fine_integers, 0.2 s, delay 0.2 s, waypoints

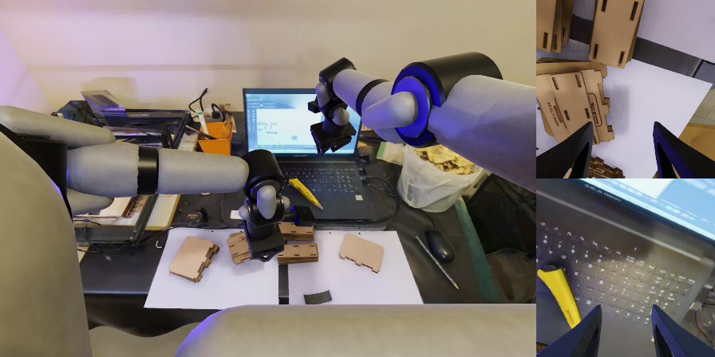R 641 -105 140, 22 1 -98, 36 -93 7, 39. L 363 73 87, 0 -1 -100, -96 -28 0, 47. Base. Camera 63 60 624, 70 0 -72, 0 -100 0
64101,-10451,13969,30390,5760,3381,3935,36290,7273,8689,25060,-18848,150,4671,0,0,0

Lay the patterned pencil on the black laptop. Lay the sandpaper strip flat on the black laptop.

66700,-13217,15398,30427,3719,4905,4008,36314,7263,8708,25191,-18758,104,4760,-15,-1,-8
